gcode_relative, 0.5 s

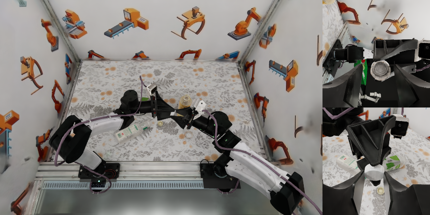R 198 -65 250, 50 87 2, 87 -50 1, 31. L 212 -50 242, 10 -100 0, -1 0 100, 54. Camera -167 5 945, 50 -1 -87, 0 -100 1

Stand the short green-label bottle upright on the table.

T1 G91 G1 X-0.5 Y-41.4 Z14.9 A0.0 B0.6 C-6.6 S25.9
T2 G91 G1 X31.7 Y18.1 Z-6.4 A2.7 B0.5 C2.8 S55.7
